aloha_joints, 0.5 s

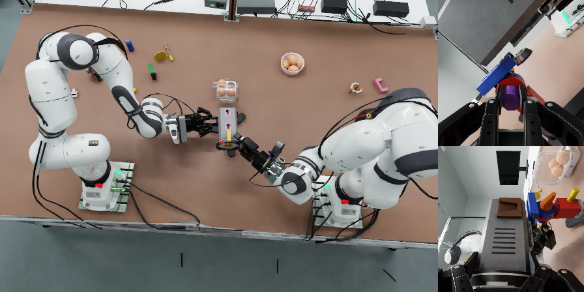R joints 84 2 12 -165 -135 98 -100, 137 -38 228, 63 77 0, 0 1 -100, 79. L joints 12 43 -46 -148 -126 111 -118, 254 35 137, 11 -99 4, -69 -11 -72, 26. Camera -302 10 1276, 36 1 -93, 6 -100 1
[0.201, 0.748, -0.799, -2.588, -2.196, 1.937, -2.055, 0.30, 1.459, 0.038, 0.203, -2.881, -2.360, 1.713, -1.738, 0.89]

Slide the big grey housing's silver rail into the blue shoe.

[0.199, 0.744, -0.784, -2.603, -2.212, 1.961, -2.045, 0.00, 1.449, 0.084, 0.200, -2.886, -2.395, 1.691, -1.718, 0.43]
